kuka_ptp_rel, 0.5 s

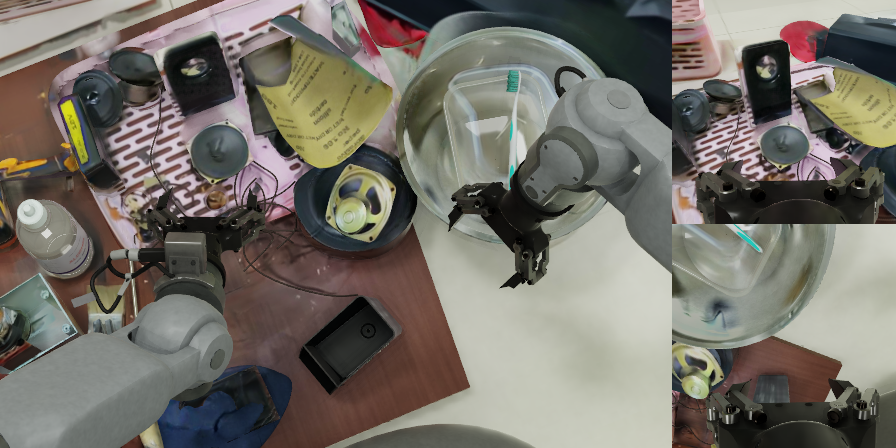R joints -46 41 1 93 158 -2 79, 362 -252 163, -6 31 -95, -94 -34 -5, 88. L joints 5 -67 84 -71 -92 -10 -32, 573 12 97, 71 -27 -65, -36 -93 0, 96. Camera 146 8 1365, 25 -10 -96, -36 -93 0

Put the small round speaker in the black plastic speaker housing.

L: PTP_REL {A1 2.91, A2 -3.26, A3 -2.32, A4 7.84, A5 1.20, A6 0.23, A7 3.93}
L: GRIP(96.2)
